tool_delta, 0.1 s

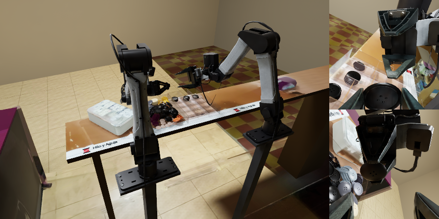R 69 421 901, -94 6 -35, -23 -86 46, 58. L 3 435 871, 86 6 51, 48 -45 -76, 35. Camera 578, 0 55 84, 100 0 0

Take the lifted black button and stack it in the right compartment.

R505498510500511498501 L508512513490502496490
